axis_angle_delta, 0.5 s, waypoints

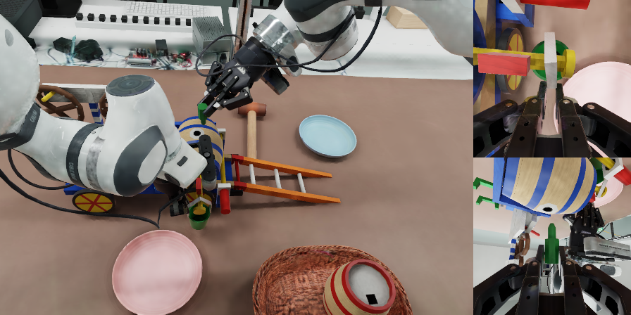R 424 154 301, -37 69 -61, -87 -50 -4, 20. L 287 205 117, 2 -20 -98, -100 -9 -1, 10. Camera -107 182 745, 65 -14 -75, -9 -99 10

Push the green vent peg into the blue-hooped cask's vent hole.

right position: -0.1 1.3 -1.2; rotation: 0.78 0.63 -0.07 3.2; gripper: 0.0
left position: 0.0 0.0 0.0; rotation: -0.33 0.52 -0.79 0.7; gripper: 0.0
